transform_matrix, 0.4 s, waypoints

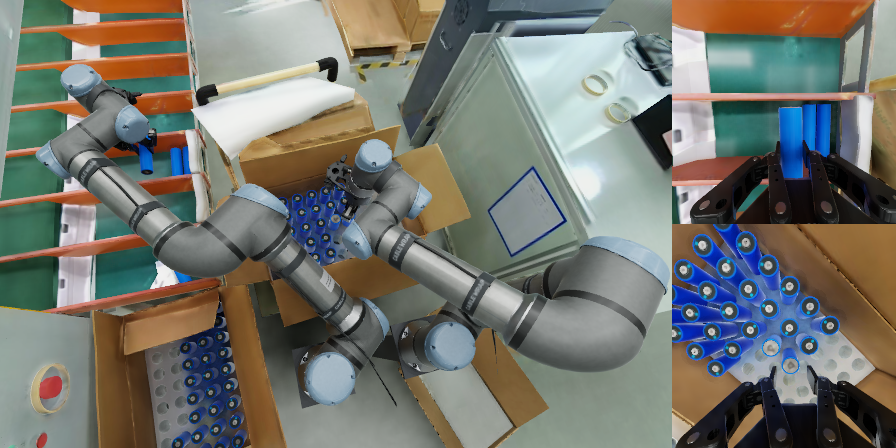R 437 -12 189, 0 1 -100, 76 -65 0, 50. L 765 580 158, 5 -2 -100, 2 -100 2, 35. Camera 96 220 1083, 32 -18 -93, -23 -97 11
right matrix: 0.654 0.756 0.003 0.437 0.756 -0.654 0.006 -0.012 0.006 -0.002 -1.000 0.189; gripper: 0.050
left matrix: 0.998 0.015 0.053 0.765 0.017 -1.000 -0.024 0.580 0.053 0.024 -0.998 0.158; gripper: 0.035

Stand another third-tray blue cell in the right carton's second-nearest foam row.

right matrix: 0.654 0.756 0.001 0.436 0.756 -0.654 0.006 -0.012 0.005 -0.003 -1.000 0.189
left matrix: 0.998 0.016 0.054 0.765 0.016 -1.000 0.000 0.579 0.054 0.001 -0.999 0.169; gripper: 0.000
